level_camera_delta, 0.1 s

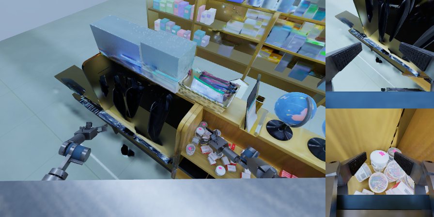R 267 953 539, -36 48 80, 87 -14 48, 75. L -407 836 520, -2 68 74, 100 0 3, 92. Base. Camera 1049, 0 79 61, 100 1 0

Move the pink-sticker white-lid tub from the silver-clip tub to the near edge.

R490510502500499499502 L500502501500500500500 B500500500
